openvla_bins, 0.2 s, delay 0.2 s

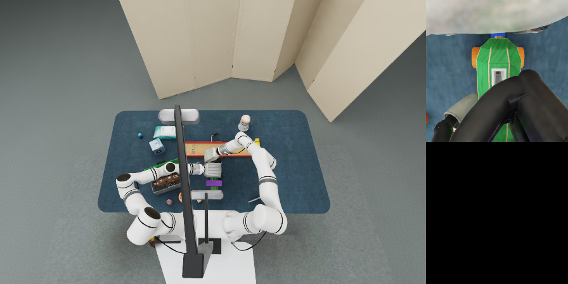R 11 151 1257, 23 82 52, -96 11 25, 35, tips -18 94 121, -34 128 145, -32 80 87, -42 81 67, -56 83 55. L 7 205 1186, 4 49 87, 100 -1 -4, 43, tips -3 91 124, 13 133 146, 18 80 84, 35 78 77, 50 82 63. Camera 1260, -2 -43 -90

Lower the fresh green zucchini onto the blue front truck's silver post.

128 128 128 128 128 128 45 128 128 128 128 128 128 128 128 128 128 128 128 128 128 128 128 133 136 128 128 128 61 128 128 128 128 128 128 128 128 128 128 128 128 128 128 128
